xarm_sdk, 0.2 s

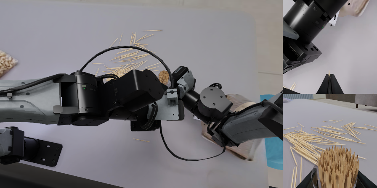R 294 15 38, 56 82 -14, 82 -57 0, 38. L 170 5 92, 23 -53 -82, -97 -20 -14, 2. Camera 47 -9 550, 34 16 -93, 19 -98 -10
right.set_servo_cartesian([294.4, 15.5, 38.3, -179.9, -81.9, 55.4])
right.set_gripper_position(333)
left.set_servo_cartesian([170.1, 4.5, 92.2, -170.2, -33.7, -84.0])
left.set_gripper_position(15)

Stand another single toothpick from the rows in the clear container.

right.set_servo_cartesian([293.4, 14.2, 36.4, -179.8, -80.9, 55.1])
right.set_gripper_position(269)
left.set_servo_cartesian([201.5, 19.3, 121.9, -169.3, -49.9, -76.4])
left.set_gripper_position(13)
